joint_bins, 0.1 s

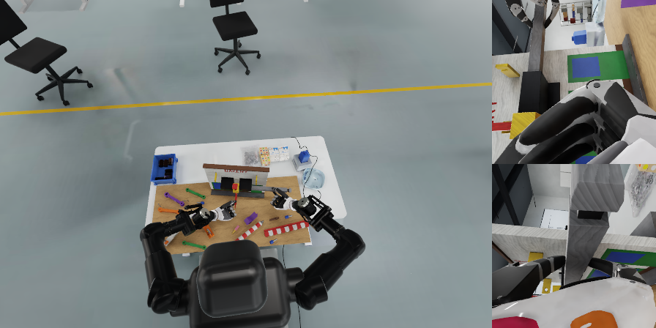R joints 52 -47 14 82 63 -26 -19, 475 -176 192, 79 61 -1, 5 -8 -100, 19, tips -24 124 188, -26 165 195, -32 130 140, -50 131 137, -69 135 136. L joints -57 16 4 -73 -63 17 7, 433 19 123, 66 -75 3, 9 4 -100, 5, tips 24 133 186, 25 162 191, 33 132 138, 50 134 137, 68 137 134. Camera 8 -25 1314, 49 -1 -87, -2 -100 0

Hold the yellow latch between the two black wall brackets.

128 128 128 128 128 128 128 0 128 128 128 128 128 128 128 128 128 128 128 128 128 128 128 127 129 128 128 127 128 131 0 128 128 128 128 128 128 128 128 128 128 128 128 128 128 128
